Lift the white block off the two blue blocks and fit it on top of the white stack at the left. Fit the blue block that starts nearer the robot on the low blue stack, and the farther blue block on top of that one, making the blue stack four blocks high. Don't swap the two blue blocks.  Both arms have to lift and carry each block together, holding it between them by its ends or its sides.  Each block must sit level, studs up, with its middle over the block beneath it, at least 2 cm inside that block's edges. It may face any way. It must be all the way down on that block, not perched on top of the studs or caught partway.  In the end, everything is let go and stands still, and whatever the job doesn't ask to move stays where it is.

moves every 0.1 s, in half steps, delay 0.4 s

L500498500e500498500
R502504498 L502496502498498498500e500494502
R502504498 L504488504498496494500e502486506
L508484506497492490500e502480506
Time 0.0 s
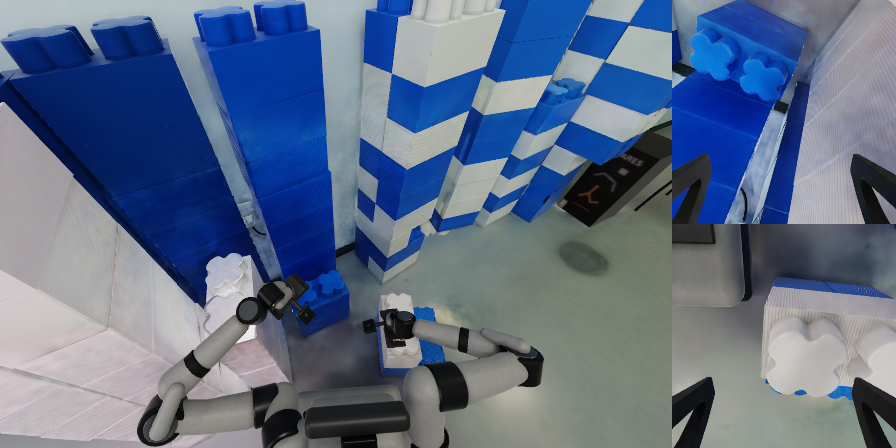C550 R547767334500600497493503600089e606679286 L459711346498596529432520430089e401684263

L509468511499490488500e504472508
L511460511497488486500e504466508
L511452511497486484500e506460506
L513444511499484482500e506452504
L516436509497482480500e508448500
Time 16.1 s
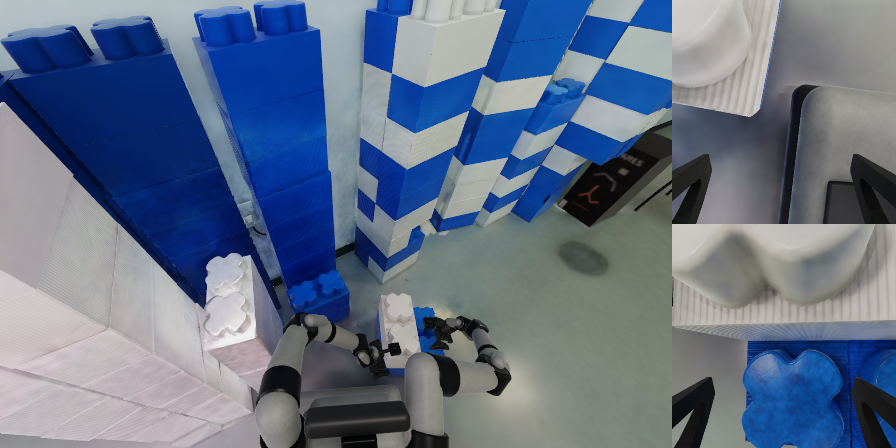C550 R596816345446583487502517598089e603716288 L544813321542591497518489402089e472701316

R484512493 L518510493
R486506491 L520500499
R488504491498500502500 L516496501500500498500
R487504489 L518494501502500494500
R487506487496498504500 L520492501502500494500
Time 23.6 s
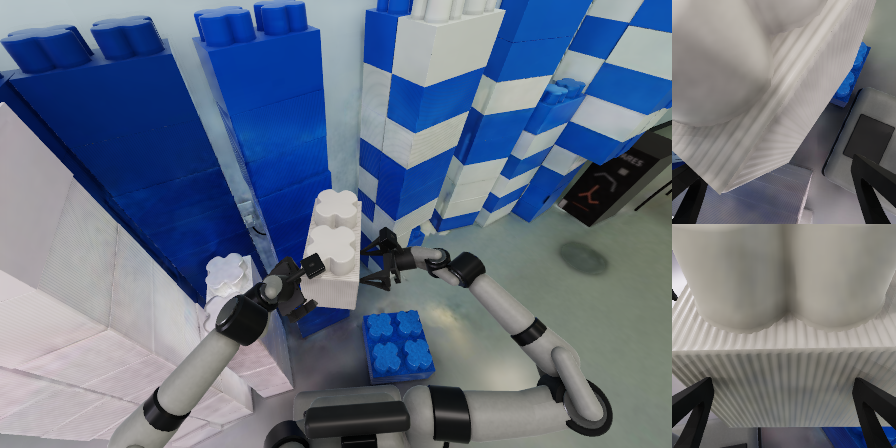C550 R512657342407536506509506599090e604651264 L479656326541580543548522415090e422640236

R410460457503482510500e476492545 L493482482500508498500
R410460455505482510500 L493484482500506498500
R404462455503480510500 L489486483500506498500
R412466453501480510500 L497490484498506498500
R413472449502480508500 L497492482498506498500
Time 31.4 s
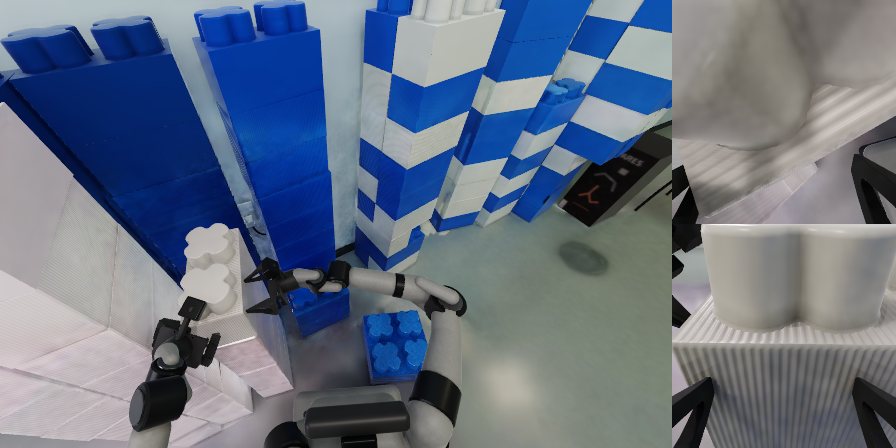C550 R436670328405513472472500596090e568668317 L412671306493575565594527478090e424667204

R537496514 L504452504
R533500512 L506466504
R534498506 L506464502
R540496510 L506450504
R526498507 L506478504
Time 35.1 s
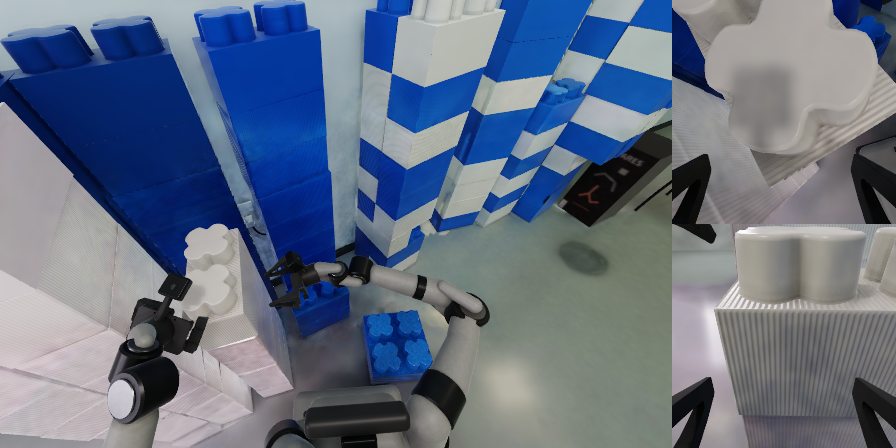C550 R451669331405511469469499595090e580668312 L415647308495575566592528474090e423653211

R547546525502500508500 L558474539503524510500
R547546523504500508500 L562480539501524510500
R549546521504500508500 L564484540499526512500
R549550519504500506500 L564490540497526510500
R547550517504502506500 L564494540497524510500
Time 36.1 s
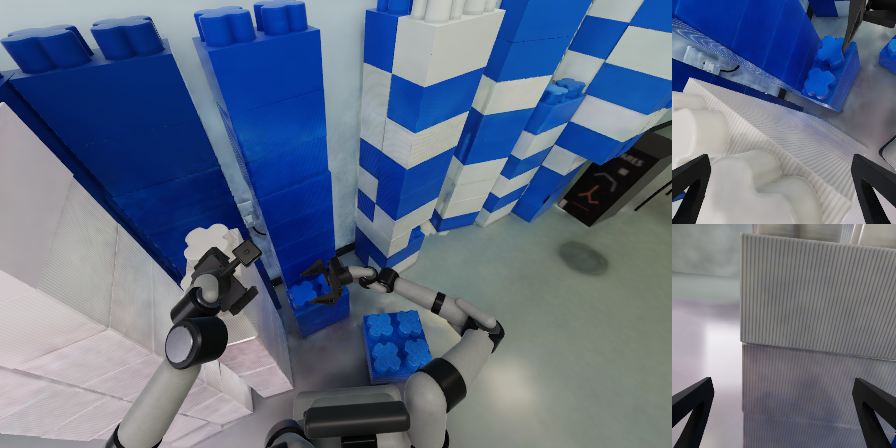C550 R474687341406494465466490594090e593685305 L444640328509575566567544440090e418644230

R528538506504502502500 L545508522496514506500
R534542502508502504500 L549512527496516508500
R542554506506504504500 L566524534491520510500
R530540506 L545518522494514508500
R526538501504504500500 L541524522492512508500
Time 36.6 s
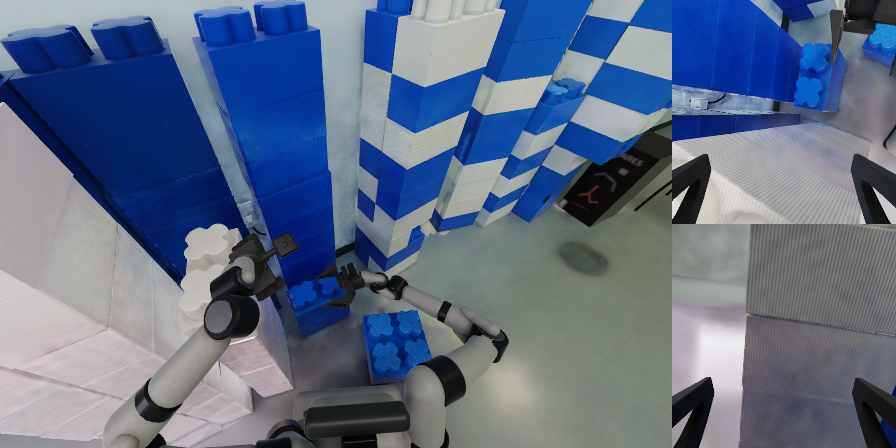C550 R484697344406490466468485593090e597690302 L458642336514579560552546428090e418641243

R532542500508504502500 L547528525490512507500
R542556502508504502500 L562538529487518509500
R528542504 L541526518492512506500
R524538499504504500500 L535528520492510508500
R530542498508506502500 L541536524489510509500e528488538
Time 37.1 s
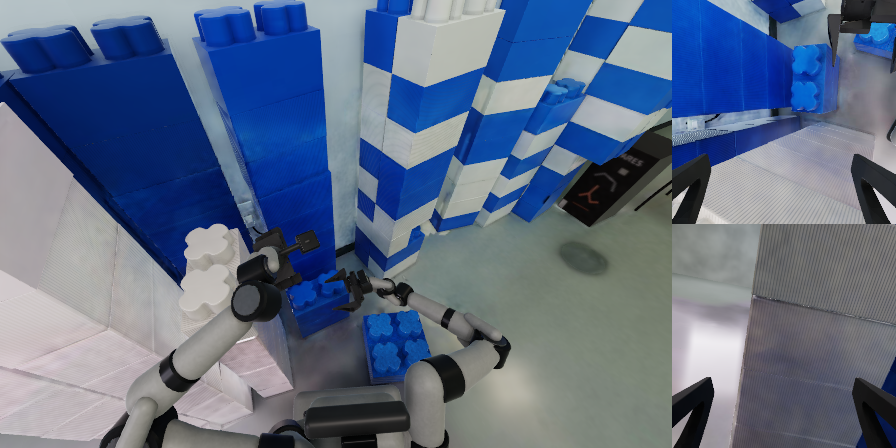C550 R491705344406487468471479593090e599695299 L469646342515583554539545420090e420639254

R540556498508506500500 L557548527485514511500e535486548
R528542500504504498500 L543524514492510508500
R524534497506504500500 L537520516496508508500
R530540496510506501500 L537536522491508510500
R538558496508508498500 L547554525485510511500
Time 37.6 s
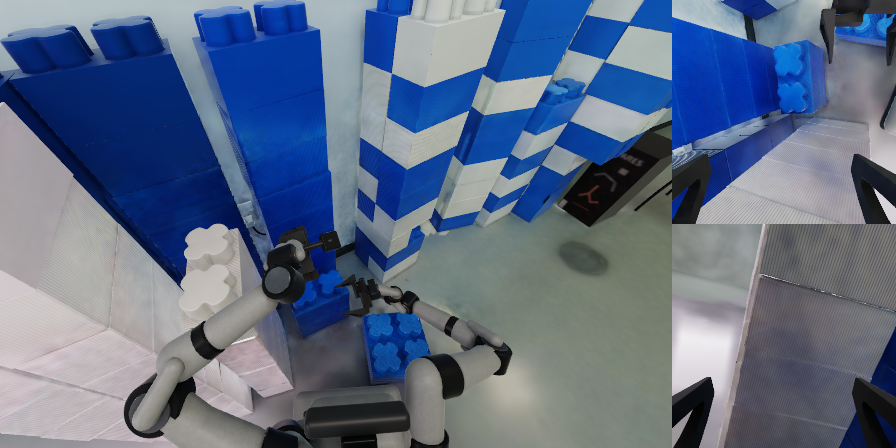C550 R499716344405486471475474593090e601699296 L480657348514589543527538412090e424638265

R526542497504506498500 L535536514490508507500
R522538495504506500500e507522484 L531536518492506508500
R528542494508508500500 L533544524491506510500e538494532
R536556492506510498500 L541560528487508511500e548496541
R524544493502506498500 L533536514492508508500
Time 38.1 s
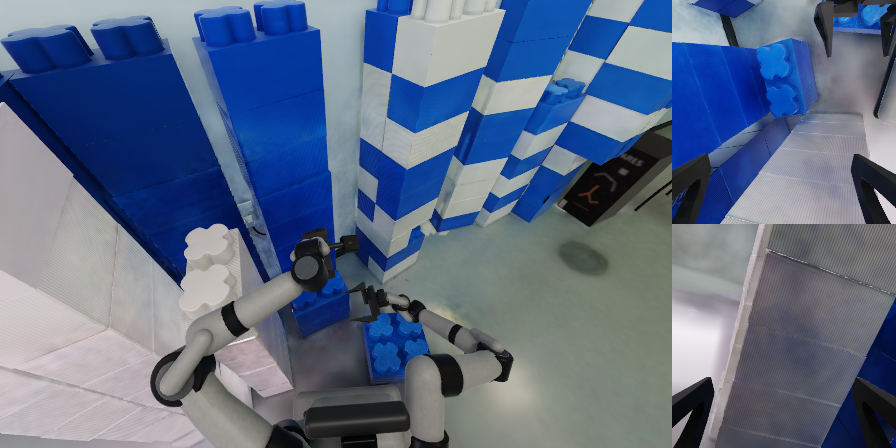C550 R506726344404486475480470593090e602703293 L490666353510593535517533407090e431637275

R524538495504506498500 L533526518496506508500
R526542493508508498500 L533540524493504510500
R534554494508512498500 L539558528489504511500
R522540495504508498500 L529542514492504508500
R522538495504508498500 L525540517494502506500
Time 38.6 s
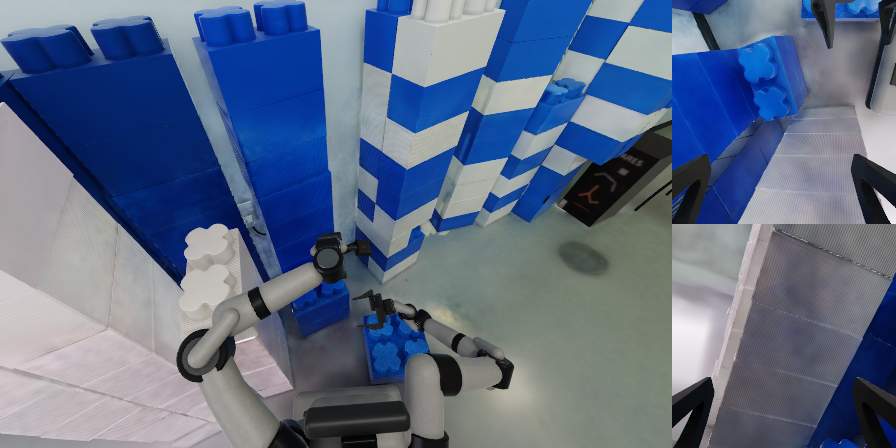C550 R513735342403486479485466593090e603708290 L497677358505596526510526404090e439637284

R528540496508512498500 L529546526494502506500
R536552494506514496500 L536564530490502507500
R525540491502508496500 L529546516492504506500e539508524
R524536493504510496500 L529540516496502504500e537508520
R530538496508512496500 L533542524498500502500
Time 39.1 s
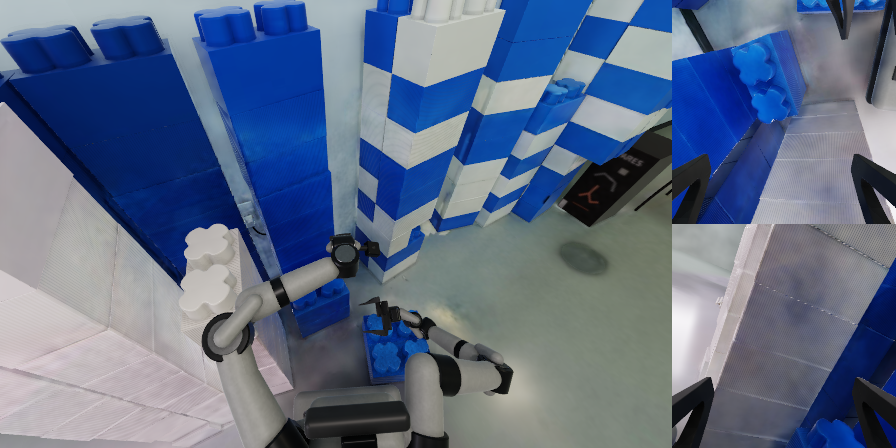C550 R519745341402487486492460591090e604712287 L503686364499598521507521403090e447639292

R538552492506514496500 L540554530496500502500
R525540491502510496500 L527544518
R522536493502510496500 L525542517496500500500
R530540494506514496500 L531548524
R540550494506516494500 L541562528496500498500
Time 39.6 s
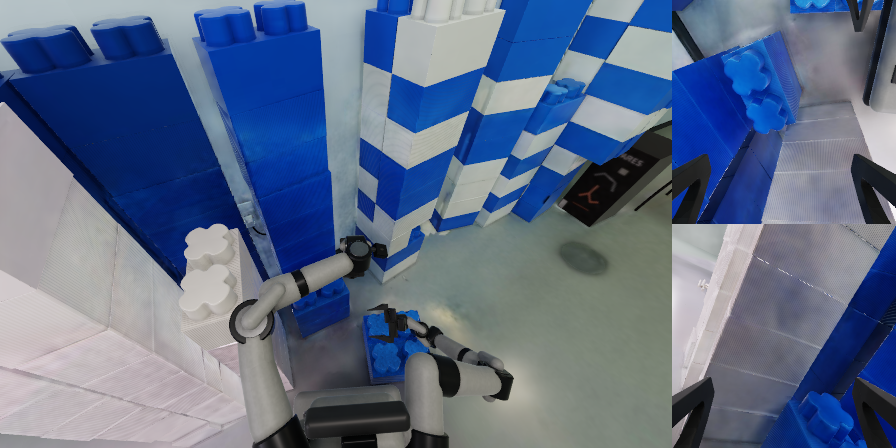C550 R526755340401490495500456590090e604716284 L511699369496599515505516401090e456643299

R525540487500510496500 L533542512
R525534491500510496500e503520474 L529540514496498498500
R534536496504514494500e506522468 L531548520498496494500
R541550490502518492500 L539564522496496492500
R521542481498510496500 L532542510496498494500
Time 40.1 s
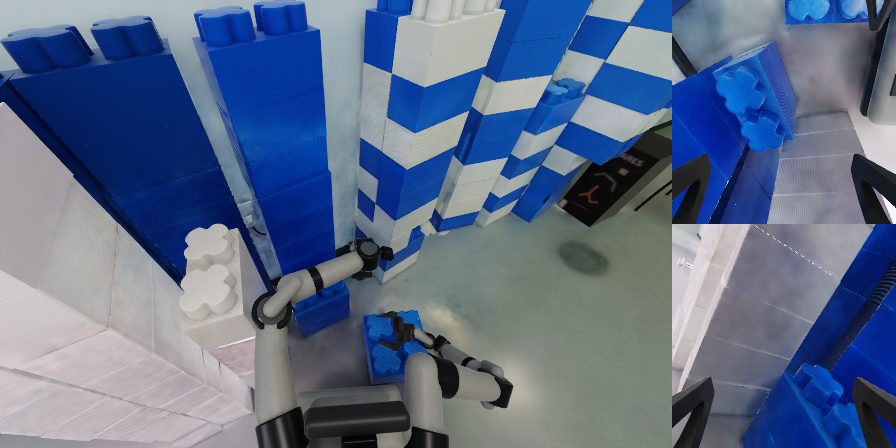C550 R533765338400493506508453588090e604720280 L518711374497599511505511401090e463651307

R527536487498512496500 L530538510496498494500
R536536496502516494500 L533546512497496490500
R544546492501520490500 L539564512495494488500
R527538485496512494500 L528544506494496492500
R527536489496512494500 L526540505496494492500
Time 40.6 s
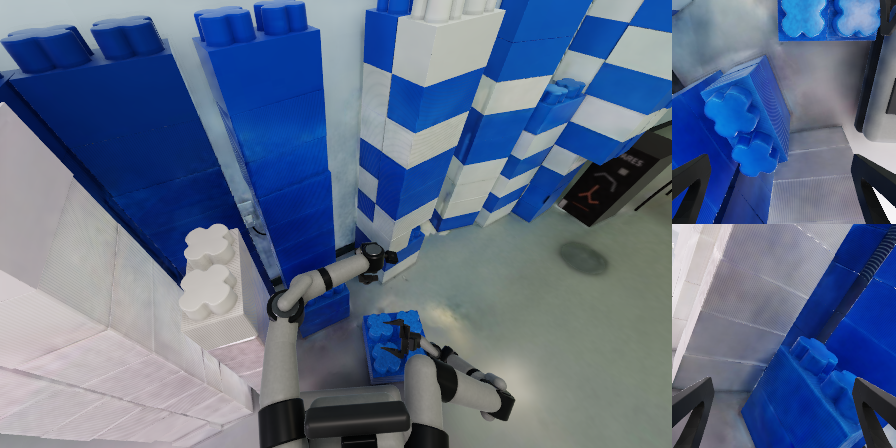C550 R540774336401496517517451586090e605725274 L525723377501600507507507400090e468660313

R534536498498514492500 L530550508497494488500
R544546496499520490500 L534570502493492486500
R527536489496512494500e499514474 L522548499492494492500
R527534491496512494500 L522542499495494490500
R534538494494516492500 L526550499495492488500
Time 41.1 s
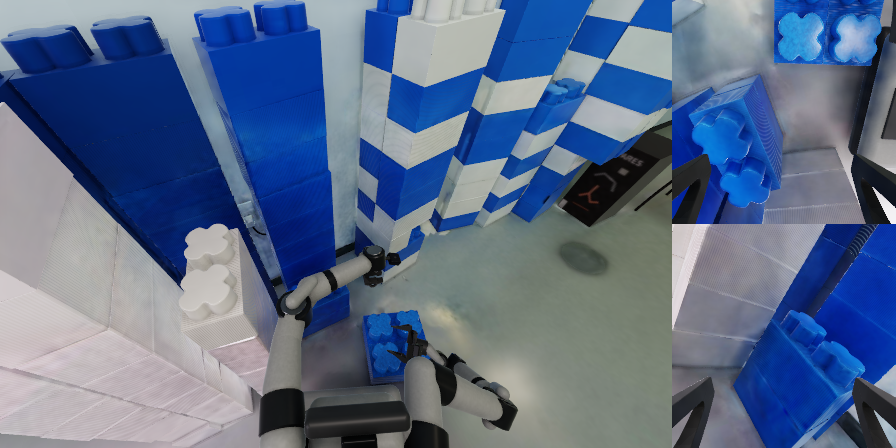C550 R549782336404501529525450583090e605727269 L531735380509600503512502401090e472669316

R542542496495520490500 L528572494491490485500
R527532489496510492500 L518548493493494490500
R528530494496512492500 L520542493493494490500
R536534496494516492500 L522550493493490488500
R542542494493518490500 L523572485489488485500
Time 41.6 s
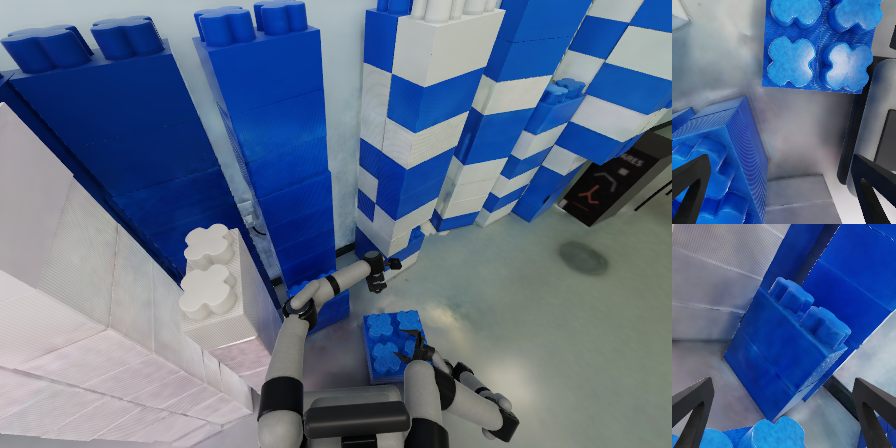C550 R557790335410507542534450580090e605730264 L536750379518598498518495402090e474680319

R527532491494510494500 L515550487491492489500
R528528494494512494500 L515544487491492489500
R534532496494516492500 L521550485493490486500
R540540494493518490500 L519570477489488483500
R525530491494510494500 L511550481491492489500e500530496
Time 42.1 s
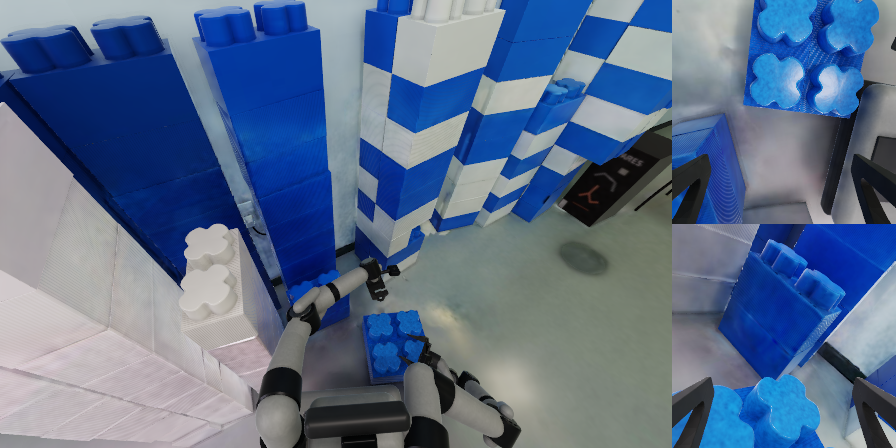C550 R565799333416515552540452578090e605731260 L540764377527596492524486404090e474691320

R528528494494510494500 L509542484490490491500e500526496
R534532496492514492500 L507550484493488490500
R542540494491518489500 L510570472489486487500
R526528493494512494500 L507550478490490491500
R528526496494512494500 L505542482492490492500
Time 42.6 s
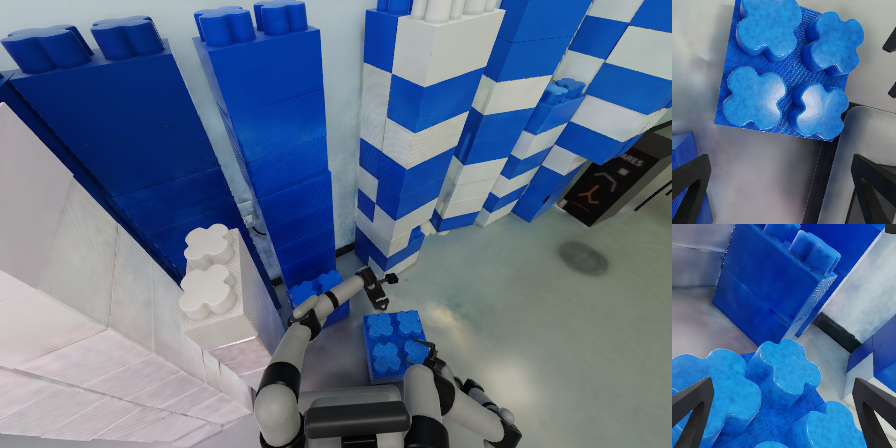C550 R572806332423522560546453576090e605732258 L543776373538592488529476407090e473702319

R532530498492516494500 L505550480493486490500
R540540492490518491500 L502568466487484487500
R526526493494514496500 L497550476490488491500
R524526495494514496500 L499542480492488492500
R530530496492516494500 L501546476493486490500
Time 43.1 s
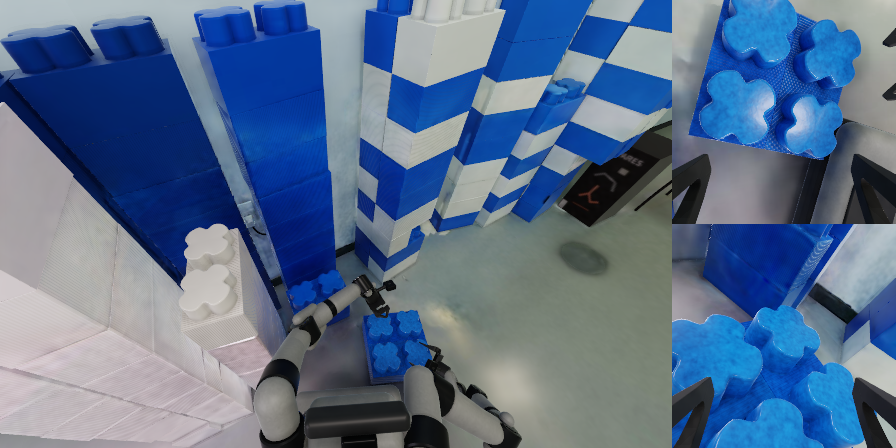C550 R580813331432530566551455573090e604733256 L546789368546588486534468412090e472711317

R536538494488518493500 L500562462489484489500
R526526493492512496500 L493548474490488495500
R522526495492512496500 L493542476492488494500
R525534491490514495500 L495544474494486492500
R531542486486518495500 L492562458491484489500
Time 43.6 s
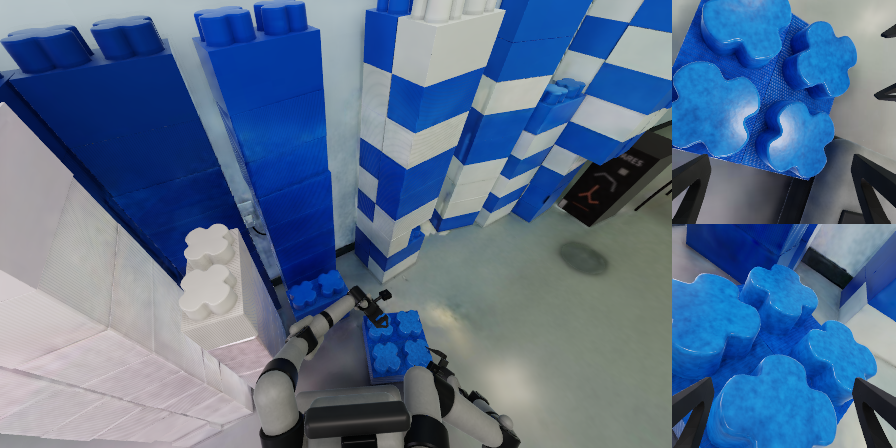C550 R587821329442539572558458570090e603734255 L546802361554582485540458418090e469721313

R519530489492512498500 L488548469492488496500
R515528491492510498500 L485542473492488496500
R519536489488512495500 L488542469492486494500
R527540487486516495500 L490552457492482492500
R517528491490510497500 L484544467492488496500
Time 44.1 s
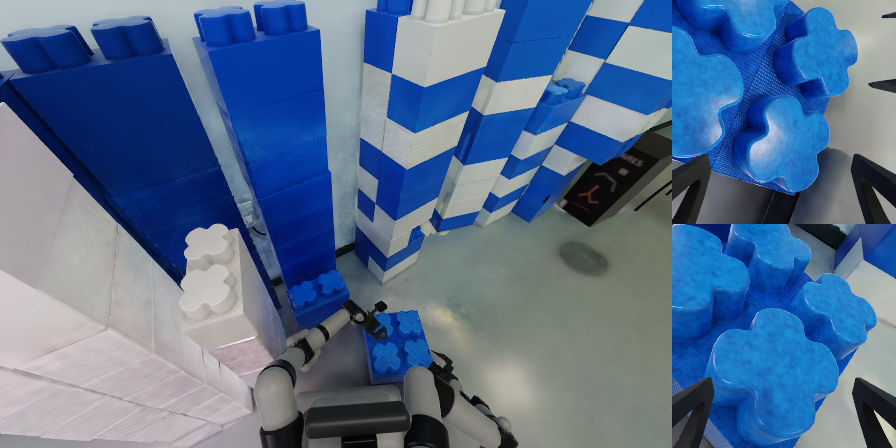C550 R594829327453547575565461566090e602736254 L545815352561578485545451426090e466731307

R511528491490510497500 L480540469494488496500
R515534489488512495500 L482540469496486494500
R519542487486516495500 L483548453492484494500
R512528493492510498500 L480542463492488498500
R510526495492510500500 L474536467494488498500
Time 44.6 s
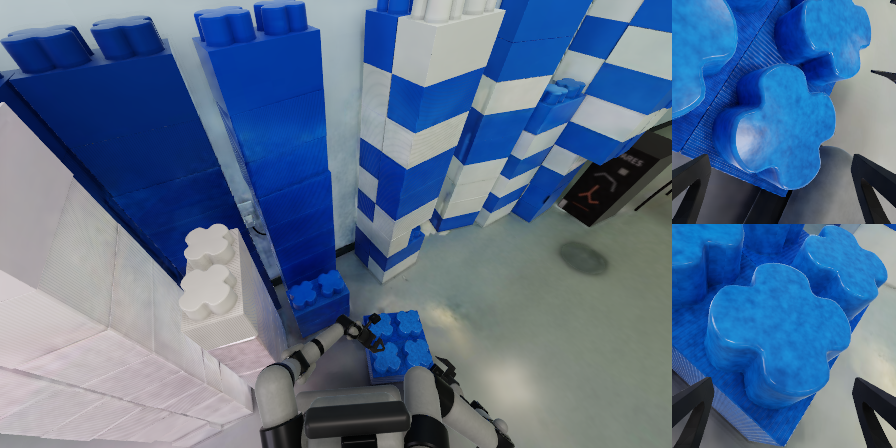C550 R598836324461555574570465562090e600738253 L542826344566574487550445433090e461739300

R512532493488512497500 L474534467498486496500
R514536493486514497500 L476538459496486494500
R508524496490510497500 L472538458494490500500
R504522496492508500500 L476528469496490500500
R504520496492506500500 L481518479500490498500
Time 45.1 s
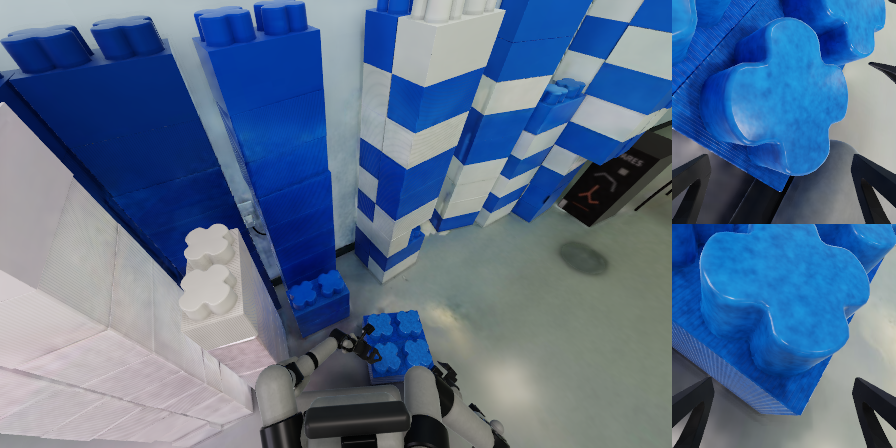C550 R602845320470563572575469558090e598740253 L538835335571570492553440440090e457745292

R504518498492506500500 L485514479500492496500
R506514498494506498500 L481518479498494498500e485502487
R502512500496504498500 L483514483e488500493
R500512498496504500500 L489508487498496500500
R502510500 L488508491
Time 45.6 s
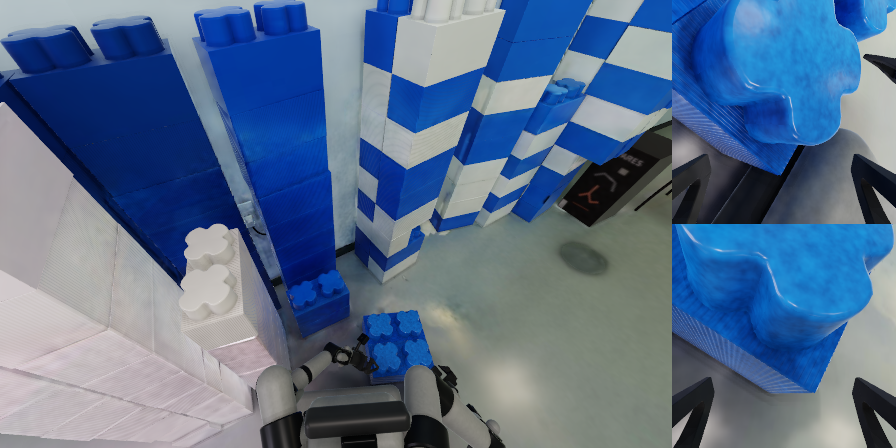C550 R604851318476569568579474555090e596742254 L534841326573568496555437445090e452749285

R502508500496502500500 L490510491
R502506500 L494506494
R502504502498502498500 L494506494500496500500
R500504504 L492506492
R502506502498502498500 L494506492
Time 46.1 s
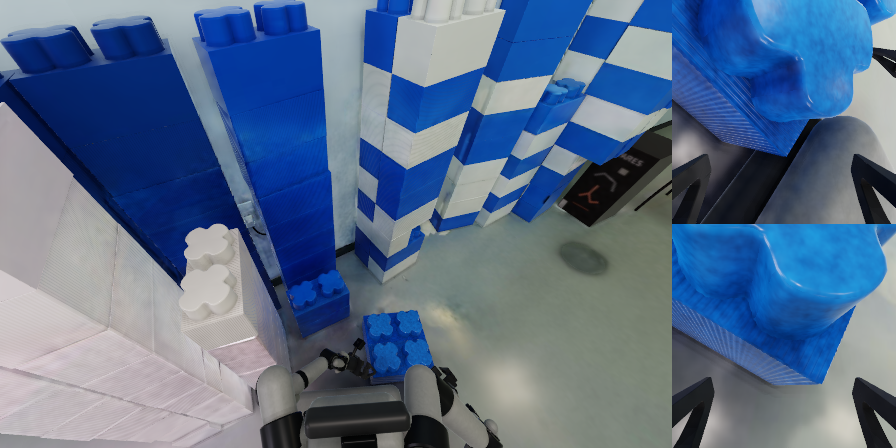C550 R604854317479572566581475553090e595743254 L531844323574567497556436447090e449750282

R500502506 L496504498
R502500504
hold
hold
hold
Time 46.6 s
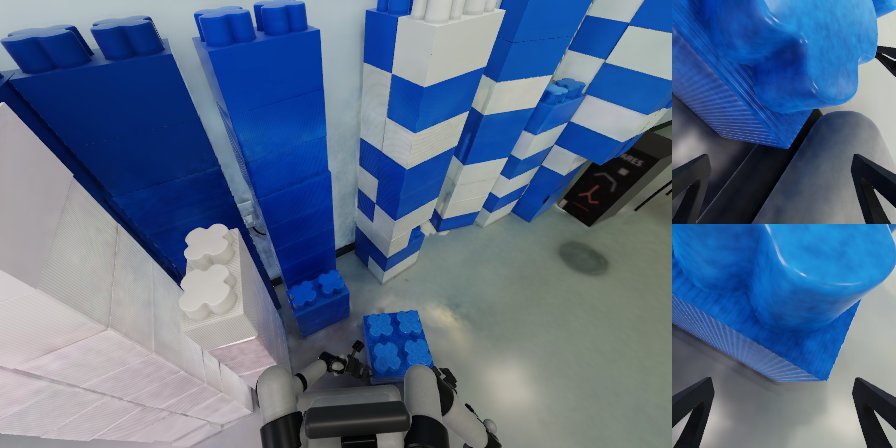C550 R604855317480573565582476552090e595743254 L530845321574567498557436448090e449750281

hold
hold
hold
hold
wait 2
R497516514 L518514499
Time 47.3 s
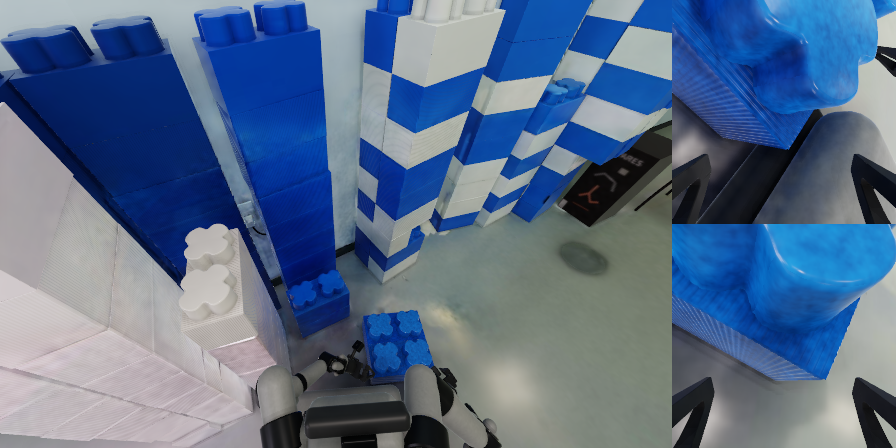C550 R605855317480573565582476552090e594744255 L530845321574567499557436448090e449750281

R492532528 L536530498
R484534535 L548532497
R474530539 L554520503
R472522529 L544512506
R465516516 L534508504
R466510506 L526500503
R478506499 L518496503500500496500
